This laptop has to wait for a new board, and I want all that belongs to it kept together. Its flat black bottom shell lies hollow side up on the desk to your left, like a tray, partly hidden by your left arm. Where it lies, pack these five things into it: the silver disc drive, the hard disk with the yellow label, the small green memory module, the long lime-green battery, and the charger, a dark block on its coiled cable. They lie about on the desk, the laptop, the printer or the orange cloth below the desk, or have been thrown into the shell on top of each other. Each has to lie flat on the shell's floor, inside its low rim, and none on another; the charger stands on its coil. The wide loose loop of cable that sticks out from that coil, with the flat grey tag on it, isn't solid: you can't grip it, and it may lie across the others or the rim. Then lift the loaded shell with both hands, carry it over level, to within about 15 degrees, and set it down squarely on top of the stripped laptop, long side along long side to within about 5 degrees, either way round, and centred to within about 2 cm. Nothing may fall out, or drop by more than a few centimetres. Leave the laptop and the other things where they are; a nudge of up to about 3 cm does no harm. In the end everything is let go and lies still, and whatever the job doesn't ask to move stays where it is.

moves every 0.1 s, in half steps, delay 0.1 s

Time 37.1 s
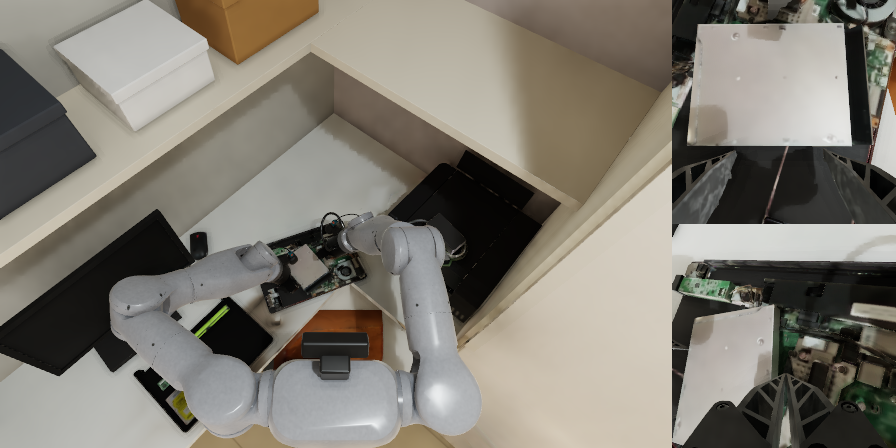C560 R490811400448585511572536560000e543695347 L468812378526594522565500424069e399713320

hold
hold
R489500492 L509500510
R486500490 L512500512
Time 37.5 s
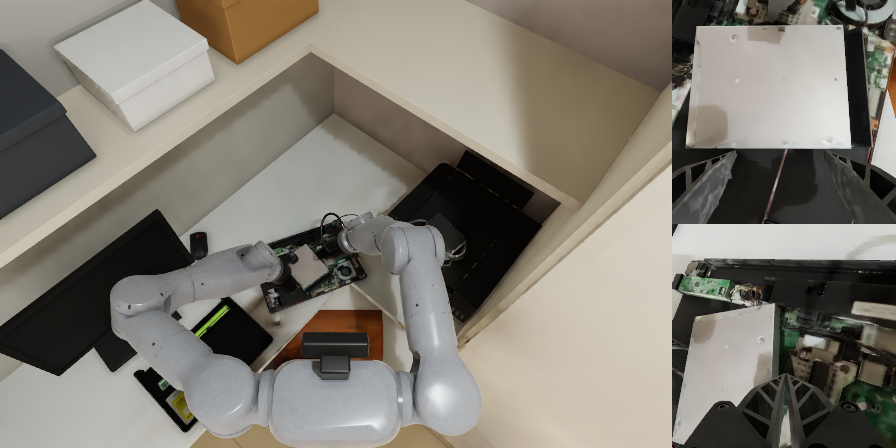C560 R490811399448585512572536560000e543695347 L468812378526594522565500424069e399713321

R486498490 L511498508
R493498495 L505500505
R491498494 L507500505
R491500492 L509498506
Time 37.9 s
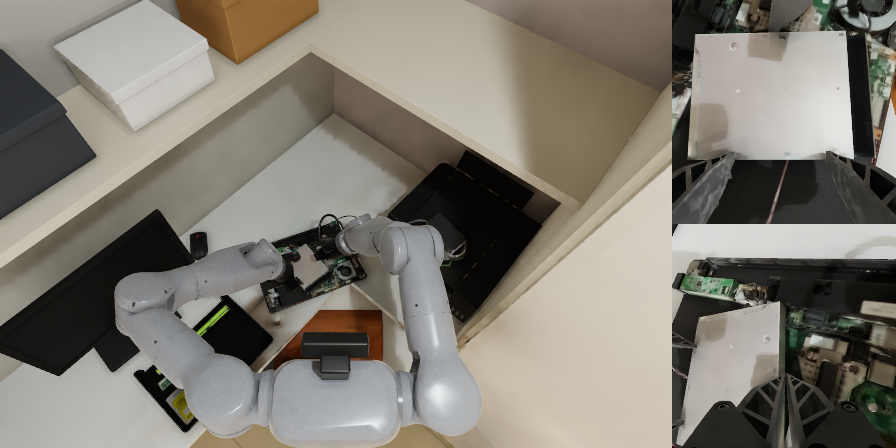C560 R489811399449585512572535560000e542695347 L470812380525594522565500424069e400713322

R491500490 L507496505
R489500490 L509496506
R487500490 L509496508
R488500488 L511494508
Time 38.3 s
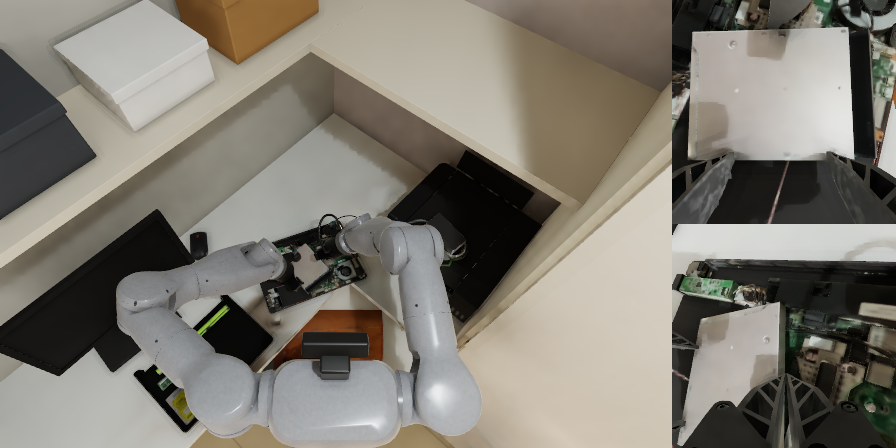C560 R489811399449585513572534560000e542694347 L470812380525594522565500424069e401713323

R488502488 L509494506
R488502488 L509494506
R488502488 L509492506
R488502488 L509492506
R488502488 L509494506
R488502488 L509494506
R488502488 L509492506
R488502488 L509492506
R488500488 L509492508
R486500486 L511492508
R486494486 L511486508
R486490486 L513480508
R484484487 L512474512
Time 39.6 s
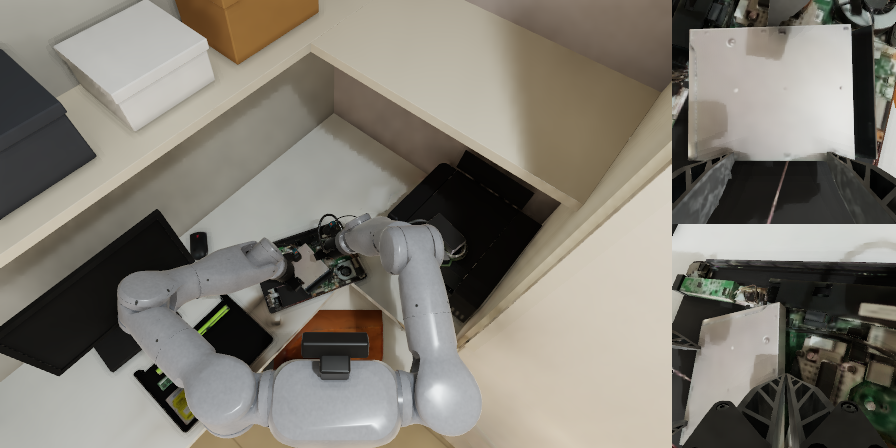C560 R489810399449585513573534560000e542693347 L470812380525595521565500424069e401713323

R484482485 L514470512e503478507
R482480485 L514468512e503474507
R484480485 L514468512
R485488483 L514474512
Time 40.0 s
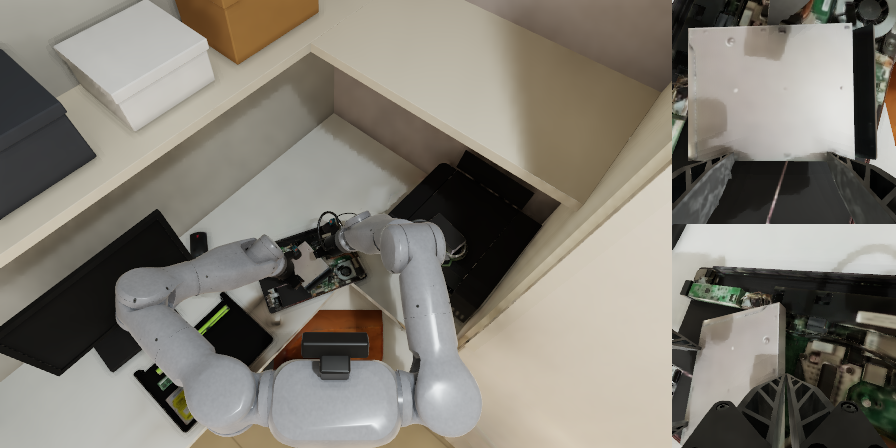C560 R489806399450585514573533560000e542690346 L470809380524595521566500424069e401710324

R483496483 L513482510
R481500483 L513486510
R481500481 L514486510
R481500481 L514486510
R483500483 L514486510
R483500483 L513486510
R481500483 L513486510
R481500483 L514486510
R483500483 L514486510
R483500483 L514486510
R481500483 L514486510
R474496473495498505500 L506484501
R465494464495498505500 L497480491
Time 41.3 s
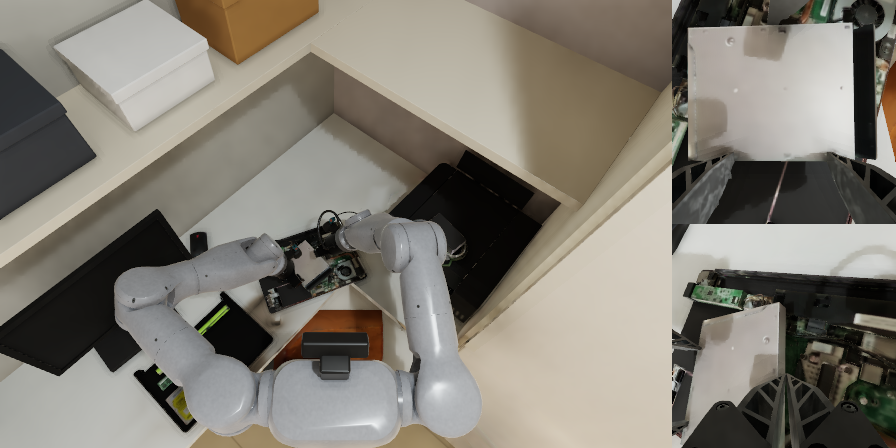C560 R489805399450585514573533560000e542689346 L470808380524595521565500424069e401709323

R453492452495496505500 L485478481502500498500
R444490446495494505500 L478480474
R437492437495492505500 L473482465502498498500
R432494430495492507500e496492497 L468486458502496498500
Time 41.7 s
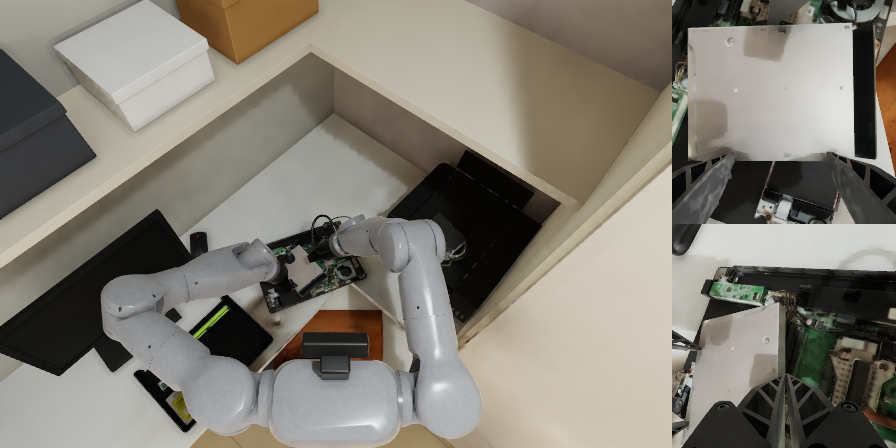C560 R483804393449585513572534560000e540686345 L464806374523595520566500425069e396708317

R431498428495492507500e500498500 L466488458502496498500
R431496428493494507500 L466488458e472484449
R433498426493494507500 L466488458502498498500e473484445
R431496426495492507500 L464488458502496500500
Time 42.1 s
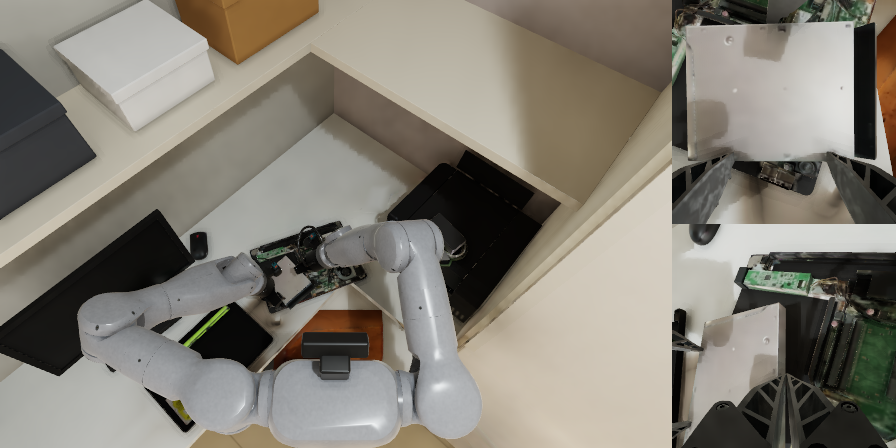C560 R474803383447584511570536561000e539685345 L455806363521596520568500427069e390706306

R431498424495492507500 L465490456
R431498424493492505500e498510502 L464490458502498498500
R434498422493490505500e501514504 L465490456502496498500
R433496424492492509500 L466490458502496498500
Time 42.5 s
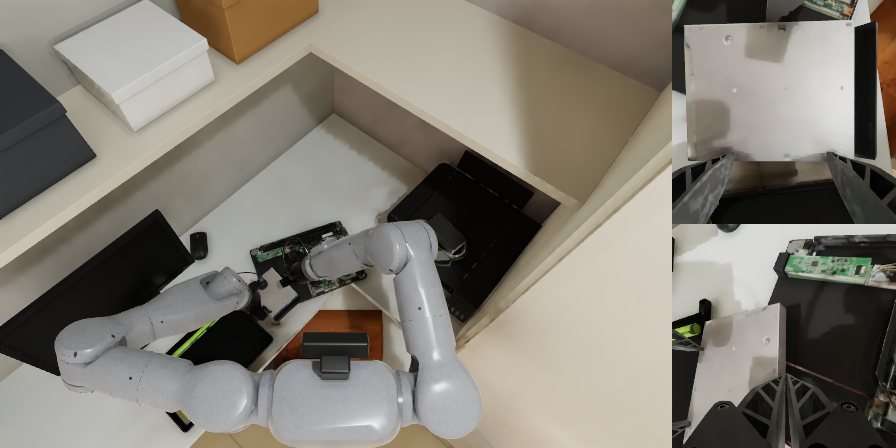C560 R463803373446584510568536564000e536685344 L445806353519596520570501429069e385706292

R434498420493492507500 L467490456502496498500
R432498420493492507500 L465492456502496498500
R432498418493492507500e488522502 L465492456502496498500
R434498418493492505500e491526503 L465492456502496498500
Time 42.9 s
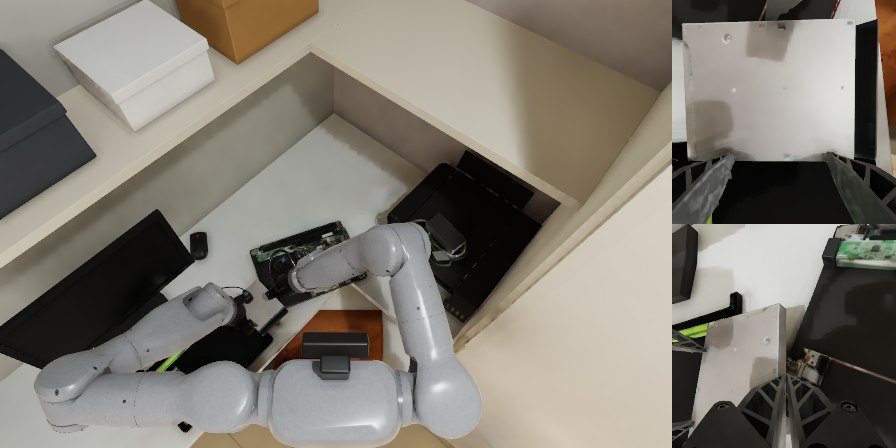C560 R453803363444582508566538565000e533687344 L436806342517597520572502431069e383706276

R435496416491492507500 L465492454502496498500
R434496418493492507500 L467492456502496500500
R456498438493492505500 L485492479e506484466
R461502441493492505500e492522501 L490496484e506480479
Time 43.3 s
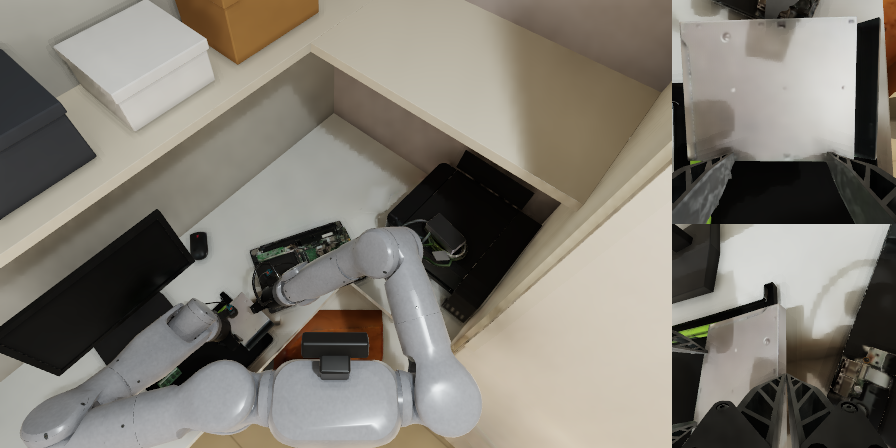C560 R444803353442582506563540566000e530690344 L427806332515597519574502433069e385706260

R457504440493494505500e491528503 L485500483504502499500
R456502436491494507500 L484500477
R467498452493494505500 L495496493
R470502459495494505500 L500500500504500499500
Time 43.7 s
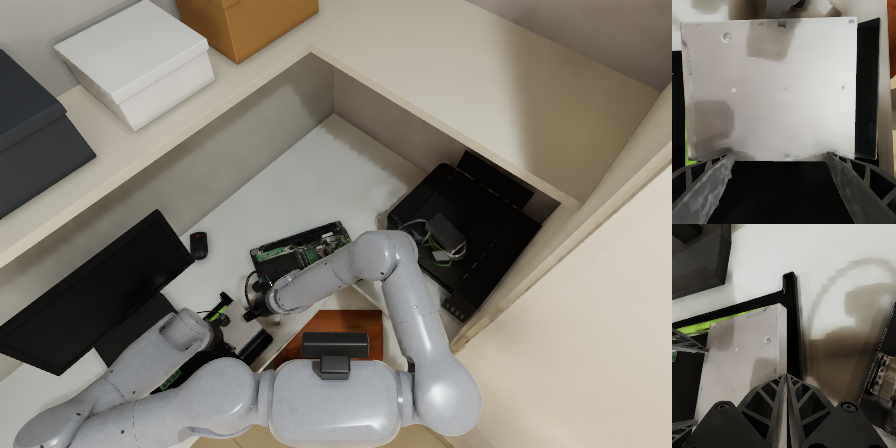C560 R439805348442581504562541567000e528694344 L423807326514597518575502434069e386703255

R470506459495494505500 L500502500
R473508455493494505500 L501504496
R477506458493494503500 L502502498
R480504462493494503500 L504500501503500496500
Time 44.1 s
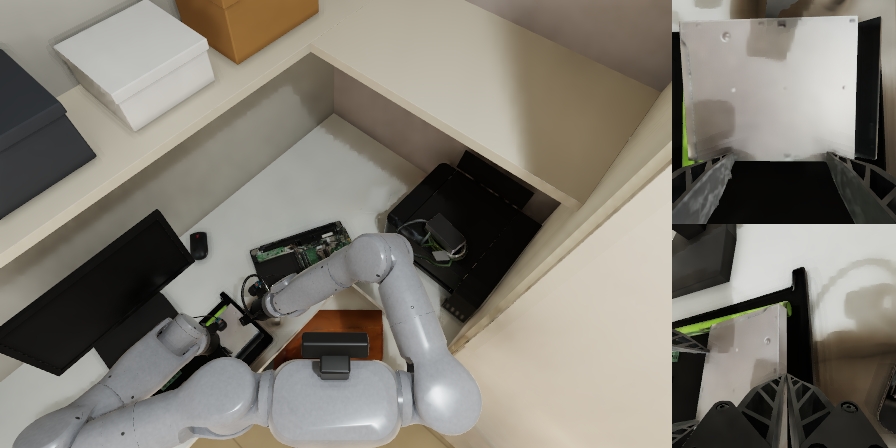C560 R436806345441581504561542567000e526696343 L420809324513597519575503434069e387702253

R482504465493494503500 L508500503e499490506
R483506465493494505500 L507502505e496490510
R483506467495494505500 L507502507
R483506467495496503500 L507502509
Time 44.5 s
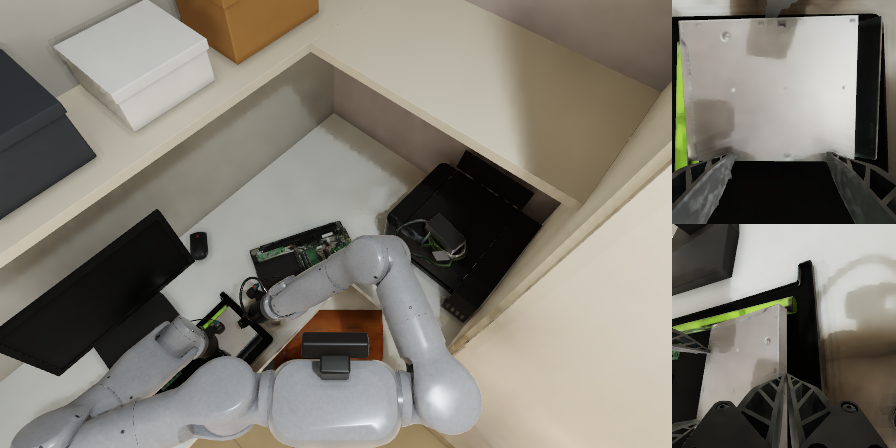C560 R435808344441580503560542567000e525697343 L419811322513597518576502435069e386701253

R485504467495496503500 L509500510
R487502469493496503500 L511498510
R488500472493496503500 L512496512504502499500
R488498472495496503500 L512494512504502499500
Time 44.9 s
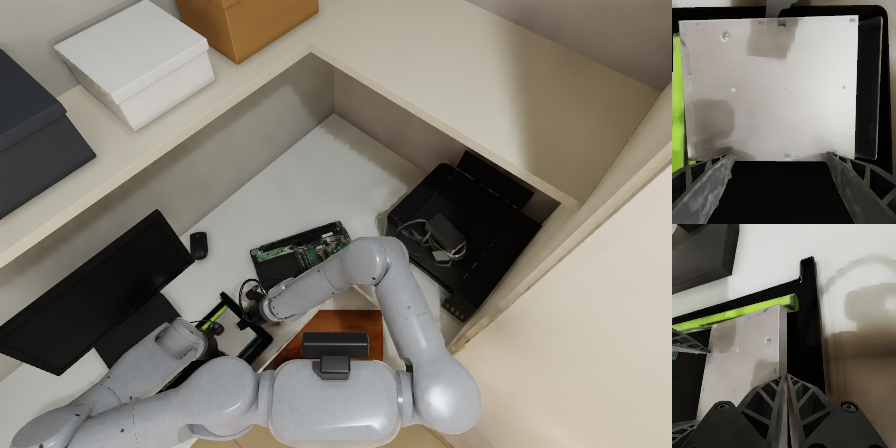C560 R434809343440580503561542567000e524698343 L418812322513597518576502435069e386701254

R488498472495496503500 L512492512505504497500
R491498470494494501500 L514492512505504497500
R491498470494494501500 L514492512505502497500
R488496472495496503500 L514492512505502497500
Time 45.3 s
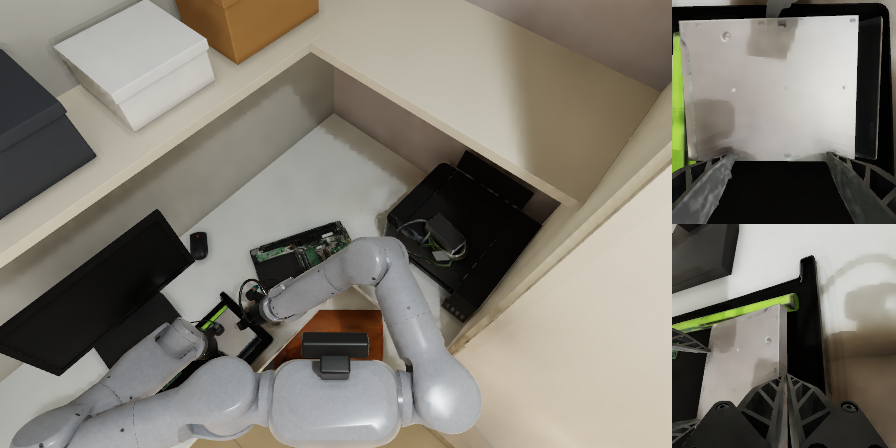C560 R434809343441580503560542567000e524699343 L418812321513598518576502435069e386701254

R488496474495496503500 L512492514505502497500
R488496472495496503500 L514492512505502497500
R488496472495496503500 L514492512505502497500
R488496472493496503500 L514492512505504497500
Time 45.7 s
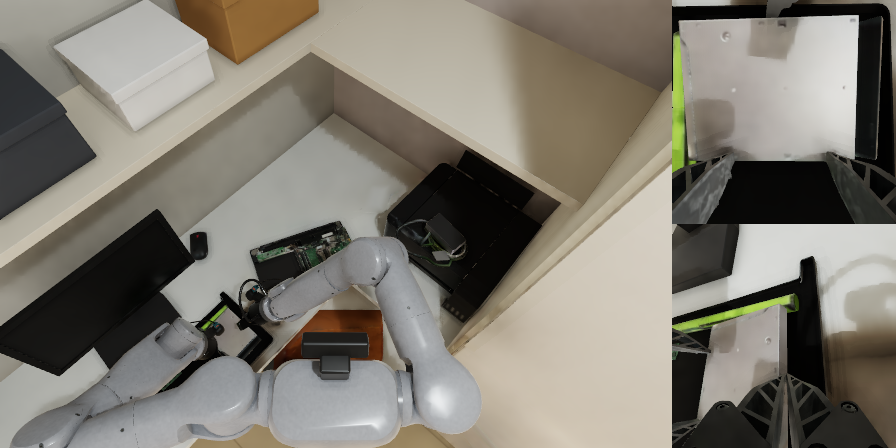C560 R434809343440580503561542567000e524699343 L418812322513598518576502436069e386701254

R488496472493496503500 L514492512505504497500
R488496472495496503500 L514492512505502497500
R488496472495496503500 L512492514505502497500
R488496472493494503500 L514492512505502497500
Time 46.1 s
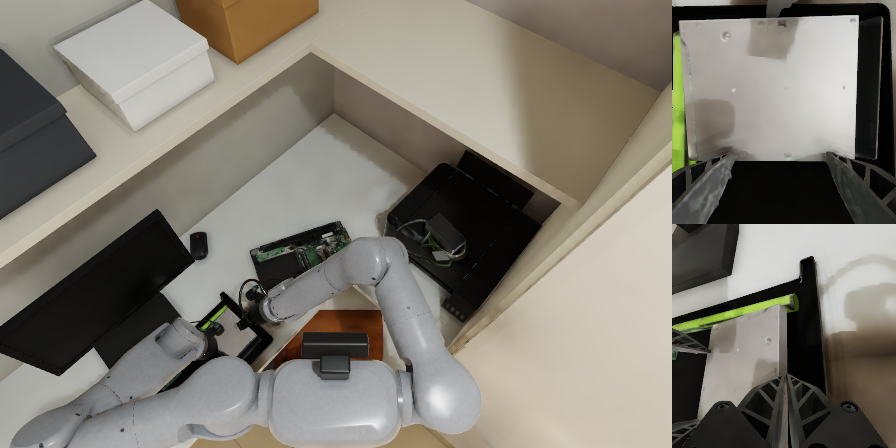C560 R434809343440580503561542567000e524699343 L418812322513598518576502435069e386701254

R488496472493494503500 L514492512505504497500
R488496472495496503500 L512492514505504497500
R488496474495496503500 L514492514505502497500
R488496472495496503500 L514492512505502497500
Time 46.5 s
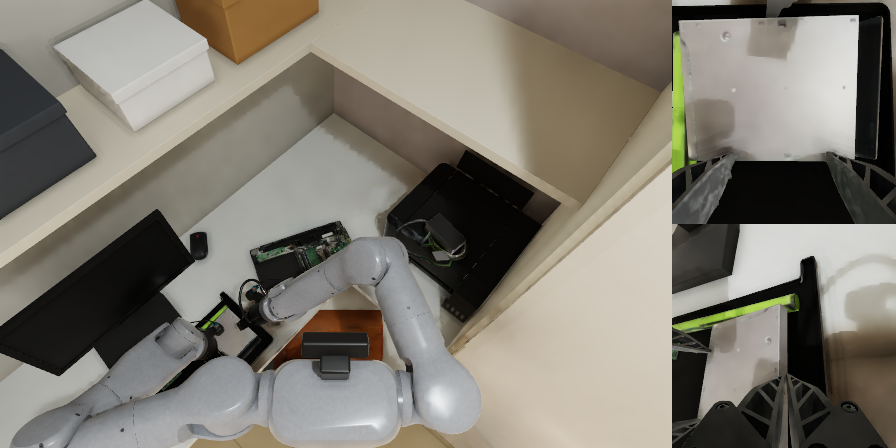C560 R434809343440580503560543567000e524699343 L418812322513598518576502435069e386701254

R488496472495496503500 L514492512505504497500
R491500470493496503500 L516494513505504497500
R493504468493496503500 L518496511505502497500
R495508469493496503500 L521498509505502497500
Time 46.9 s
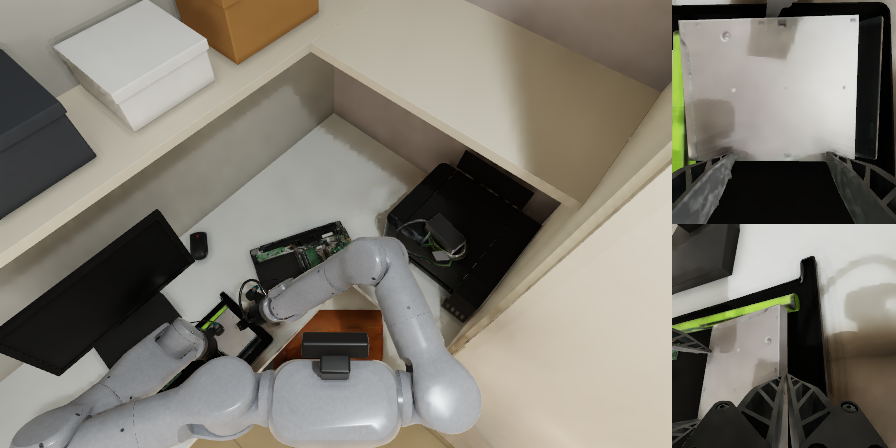C560 R434809343440580503560543567000e524699343 L418812321513598518576502436069e386701254

R497512467496494501500 L521500509505504497500
R495514469496496501500 L520502511507504497500
R493514468493496503500 L518502511505504497500
R491510468493496503500 L516498511505504497500
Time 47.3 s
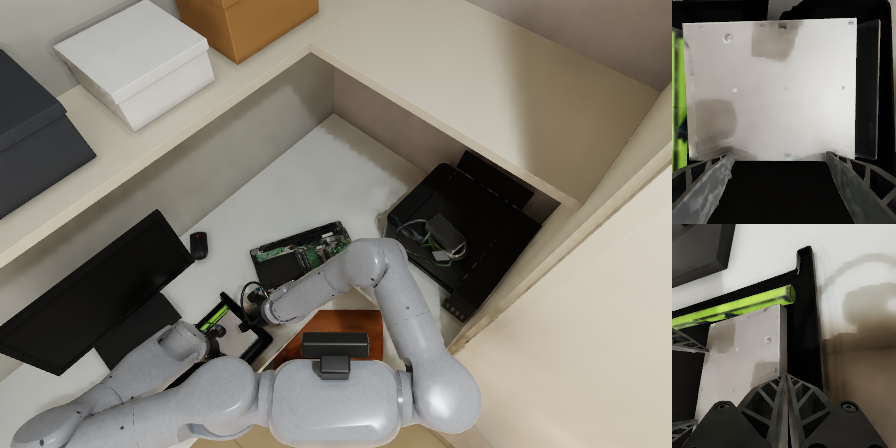C560 R435812342441580503561542567000e524700343 L419814321512598518576503435069e386701255

R489506470495496503500 L516498513505502497500
R486506471495496503500 L514498512505502497500
R488506472493496503500 L514498512505504497500
R488504472495496503500 L514496514505504497500
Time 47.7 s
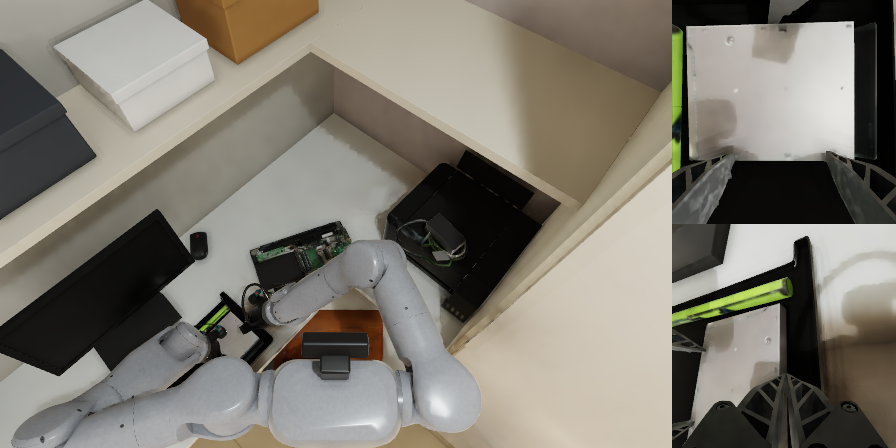C560 R435814342440580503561542567000e524702343 L419815320512598518576503435069e386701255

R488504472495494503500 L516498515505502497500
R488504472495494503500 L516496515505502497500
R488502472493496503500 L514494514505504495500
R488500472493496503500 L514494514505504495500
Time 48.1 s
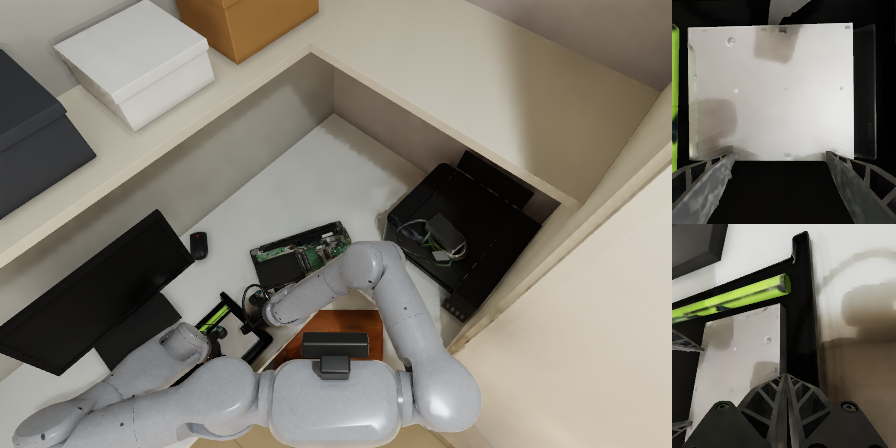C560 R436815342440580503560542568000e523703343 L419816320512598518576502435069e386701256

R488498474495496503500 L514492514505502497500
R488496472495496503500 L514492514505502497500
R488498472495496503500 L514492514505502497500
R488498472493496503500 L514492514505502497500
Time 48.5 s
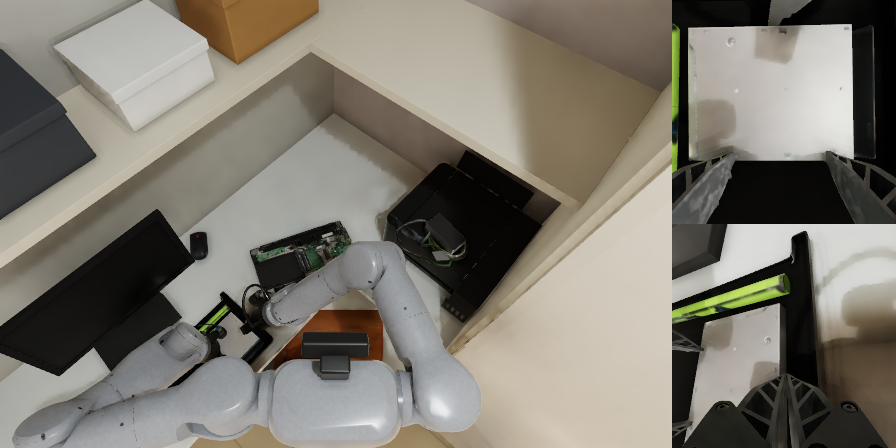C560 R435815342440580503560542567000e523703343 L419816320512598518576502435069e386701256

R488498472493496503500 L514492514505504497500
R488496472495496503500 L514492514505504497500
R488496472495496503500 L514492514505502497500
R488496472493496503500 L516492515505502497500
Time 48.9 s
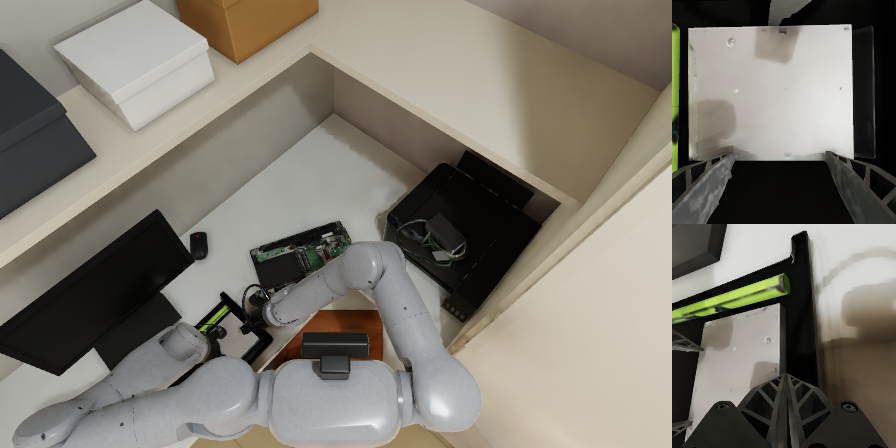C560 R435816342440580503560543567000e523703343 L419816320512598518576502435069e386701256

R488496472494496501500 L516492513505502497500
R488496472495496503500 L514492514505504497500
R488496472495494503500 L514492514505504497500
R488496472495494503500 L516492513505502497500
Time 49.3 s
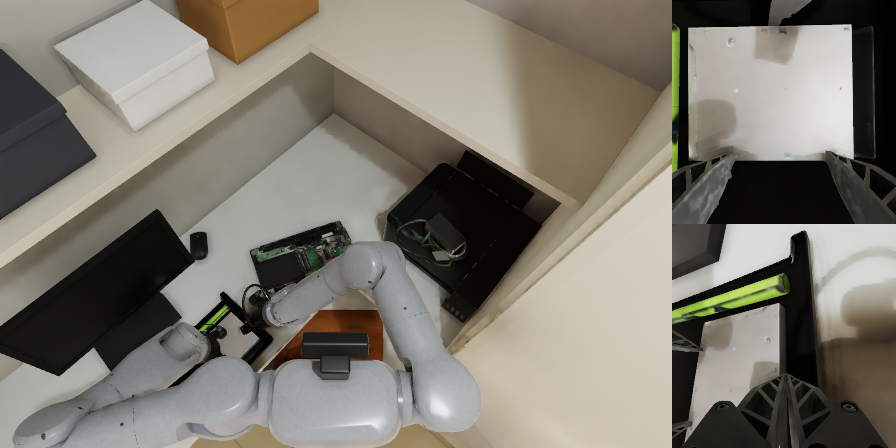C560 R435816342440580503561542567000e523703343 L419816320512598518576502435069e386702256

R488496472493496503500 L516492515505502497500
R488496472493496503500 L516492515505504497500
R492498474495496503500 L511492510505504497500
R493498479495496503500 L507494505505502497500
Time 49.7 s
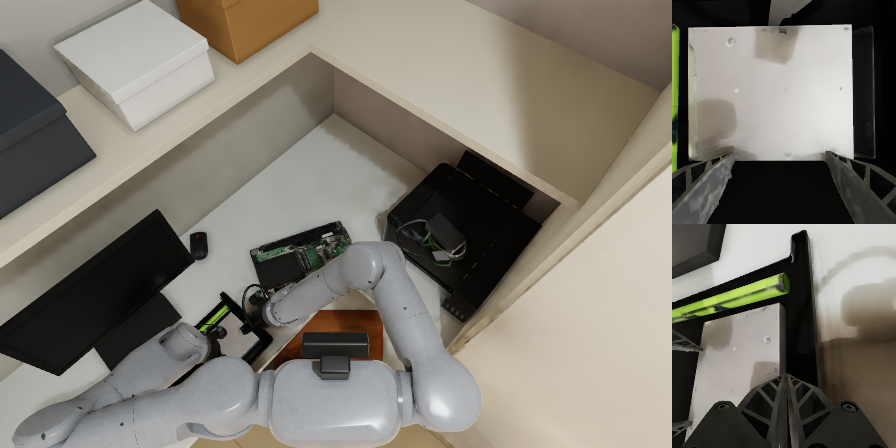C560 R435816342440580503560542567000e523703343 L419816320512598518576502435069e386701256

R495494481493496503500 L506492501505502497500
R497490483496496501500 L502488500
R499476492 L502478502
R500464498 L502470500
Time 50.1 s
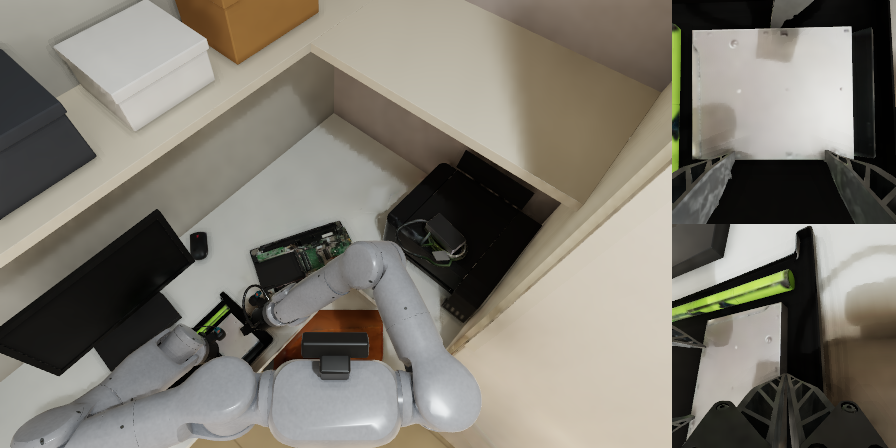C560 R436815341440580501559544568000e524702343 L419815320513597519576503435069e387700253

R505448507 L500454498
R510436514 L497446495
R514430525500502502540 L493446493500498500514
R514430527500502502540 L493446493500500500514
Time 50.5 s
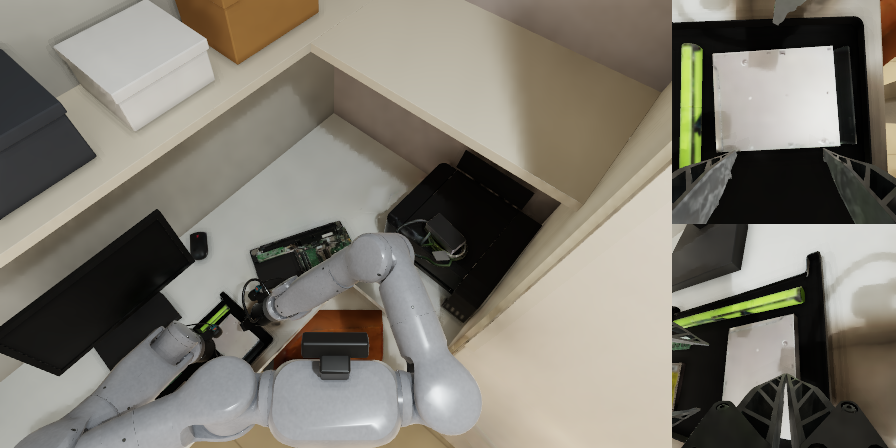C560 R437804341440580499558545568006e527694343 L419806319515597520575502434072e389697247

R513440522500500500540 L495456495502500500508e516472476
R509448520502500500540 L494468497e510474486
R504470511502500502537 L497486493
R503488507500500502521e513500504 L501496496
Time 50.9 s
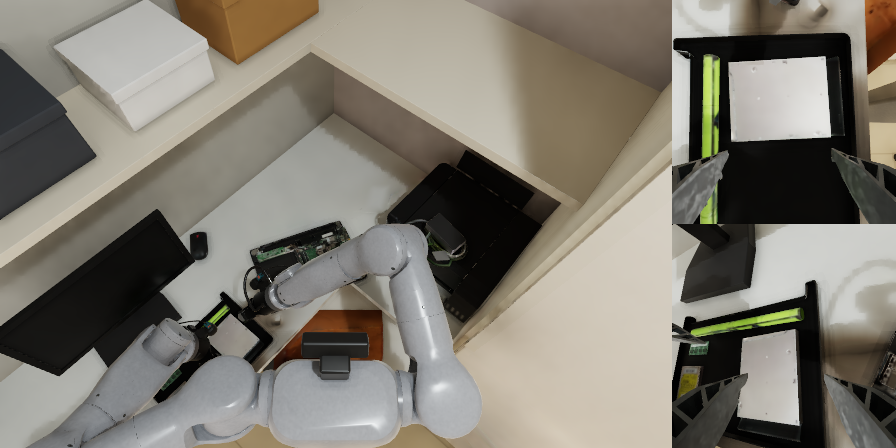C560 R439794345440580499558545568068e532686343 L418798319514597521576503435082e392693242

R502498500500500500507
hold
hold
hold
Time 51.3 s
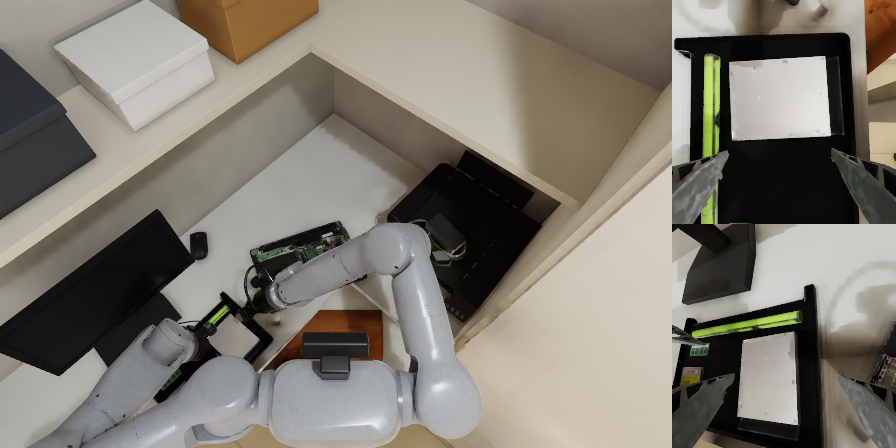C560 R440793345439580500558545568082e534685344 L418798318514597521575503434082e392693242

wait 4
R505502505e500498500
R523506520505496497500e501486496
R554510543510492491500e502470490
R583508564514490486500e503454484
R608502583517488483500e502442478
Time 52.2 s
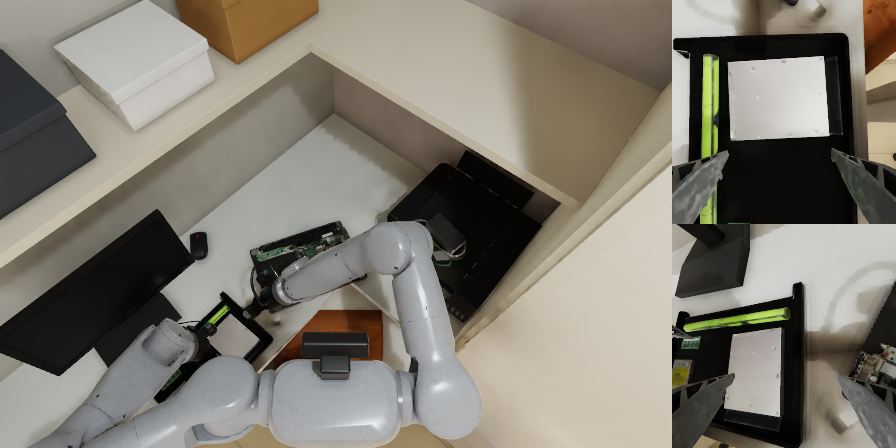C560 R446794350442581500556541572082e534682342 L418798318515597521575503434082e392693242

R634490597518488479500e503432470
R658472611518492475500e502424462
R678448614517496472500e504420454
R693422611515500470500e505420448
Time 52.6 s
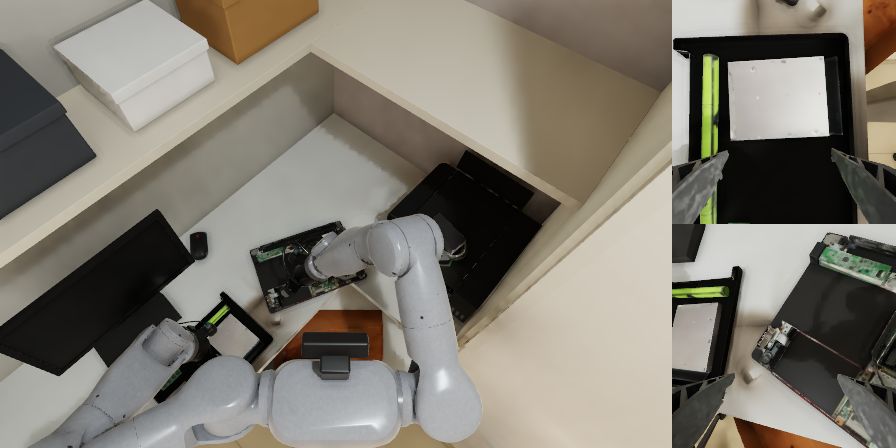C560 R475791368454589503555525580082e535669336 L418798318515597521575503434082e392693242

R698396602513506472500e504422440
R697374585512512476500e503426436
R690362566512516478500e503432432
R676356541509520481500e503440432
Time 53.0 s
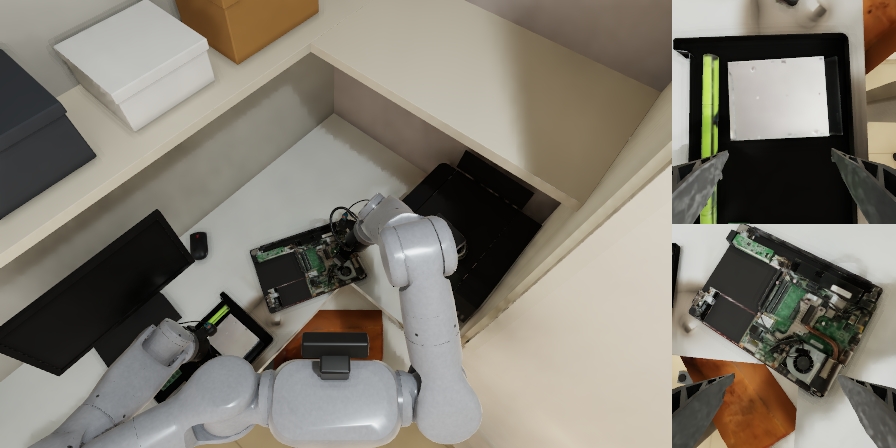C560 R515771385471595510561510578082e536654325 L418798318515597521575503434082e392693242

R653358521508522487500e503448434
R629370505508522491500e502458438
R602390495507518493500e503468448
R573416490505514497500e501476460
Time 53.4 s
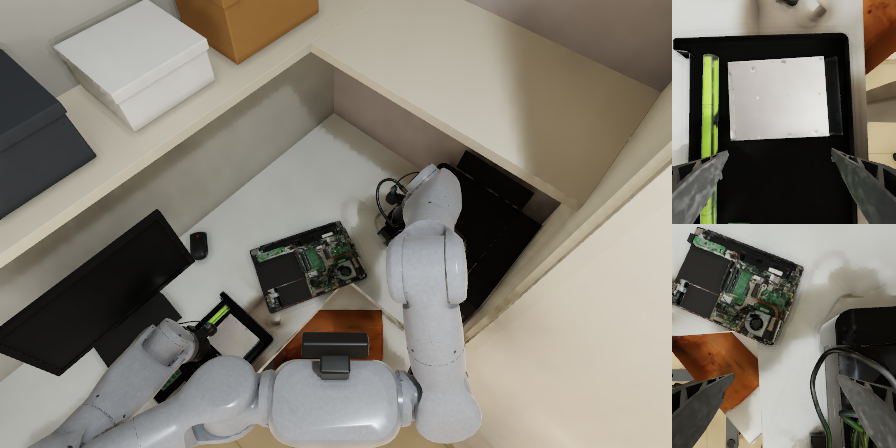C560 R544744388481597517572502569082e537644313 L418798318515597521575503434082e392693242

R542448493502510498500e500486476
R518478499e500494488
R504492503
R502496502
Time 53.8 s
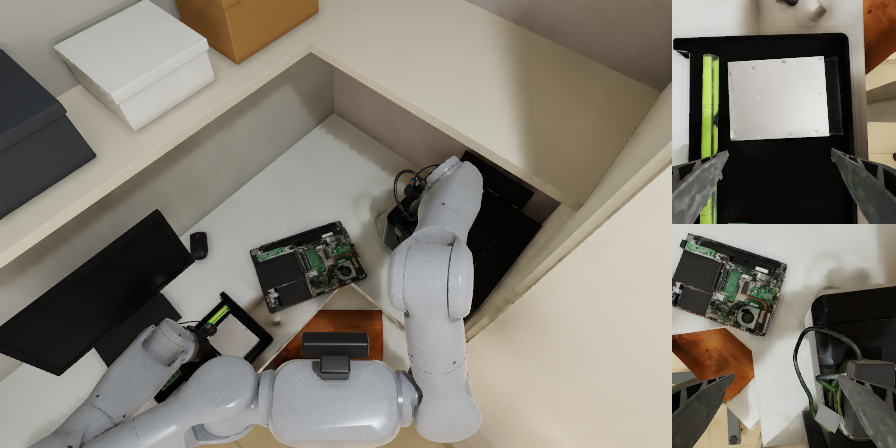C560 R551736386483597519576501565082e537641308 L418798318515597521575503434082e392693242

R502496502
R502496502
R502496502
R502496502
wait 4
R519506505498500498500
R537510512495500495500
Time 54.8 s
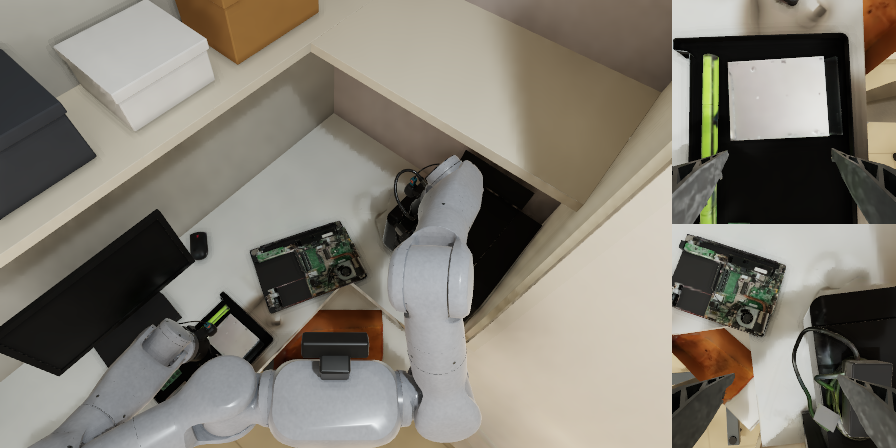C560 R552735387484597519576500565082e538642309 L418798318515597521575503434082e392693242

R558520520489502492500
R575524527487502490500e548526554
R584530530486502490500e553534561
R584530532485502491500
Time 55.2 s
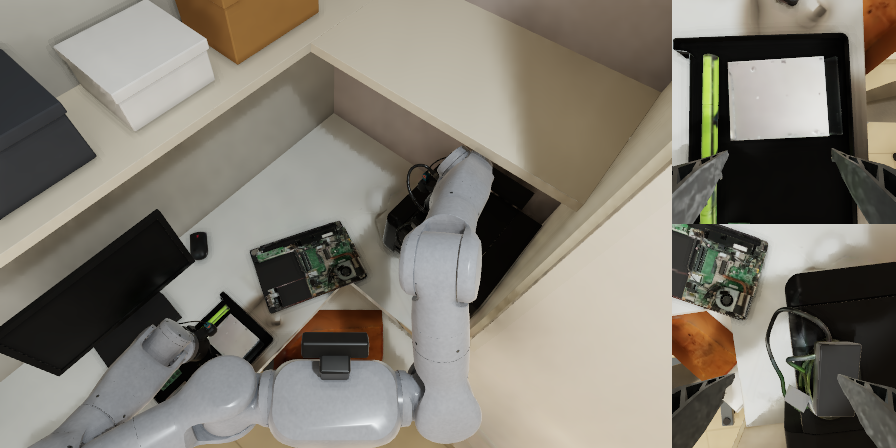C560 R565738391491599512576499565082e543645317 L418798318515597521575503434082e392693242

R580538529485502491500
R576540529487502492500
R500500500500500500500
R500500500500500500500
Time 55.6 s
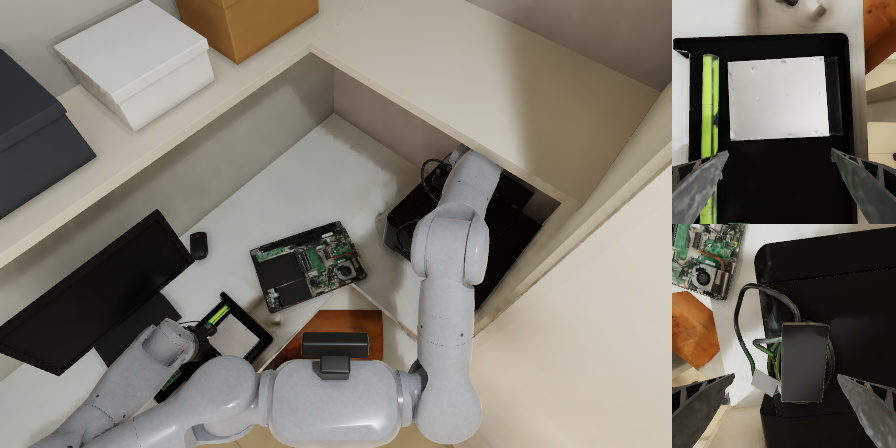C560 R576743395496600505577499564082e549652326 L418798318515597521575503434082e392693242

R499488504496494497500
R515506509
hold
hold
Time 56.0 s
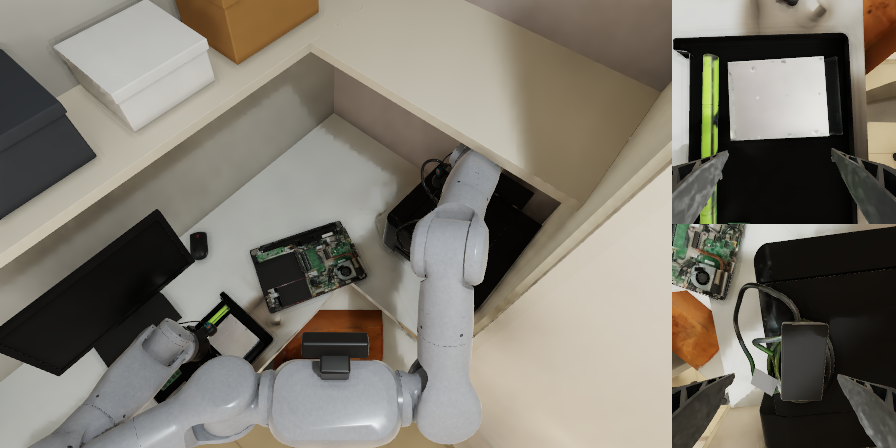C560 R576742395497600505576499565082e549651325 L418798318515597521575503434082e393693242

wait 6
L517488509506502491500
L535476520513506482500
L557456536525510472500
L576440545533512461500
L583428548536512455500
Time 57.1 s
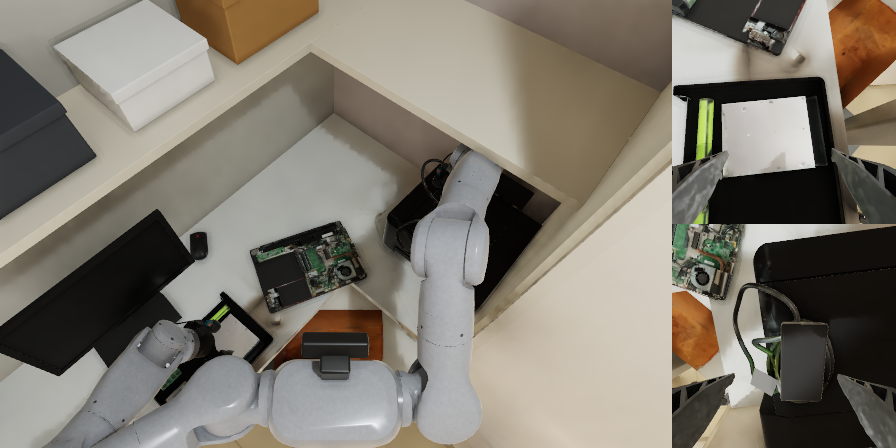C560 R576742395497600505576499565082e549651325 L428791324533589532571499430082e394692239

L585422549538512454500e506502491
L580416546538512452500e498504502
L577416537536514451500
L575408539538516452500
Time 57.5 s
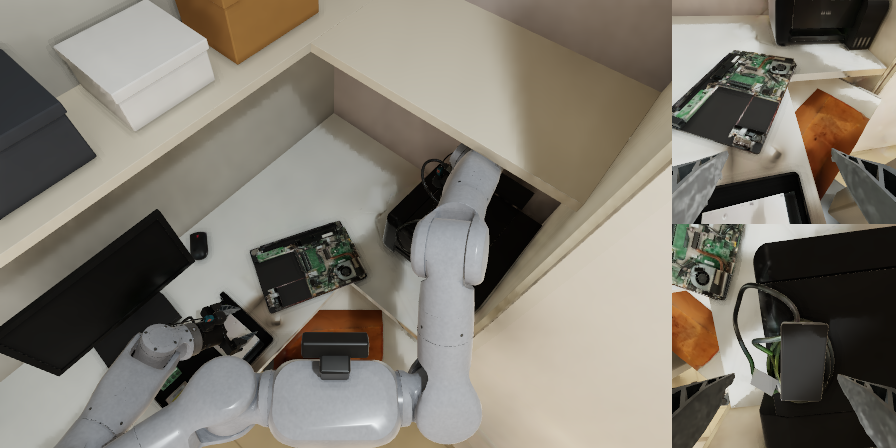C560 R576742395497600505576499565082e549652325 L447773333565559548563495422082e395694237

L575404537538516452500
L566410531535514457500
L557418524531512460500e471516550
L540438517521510471500e476506545
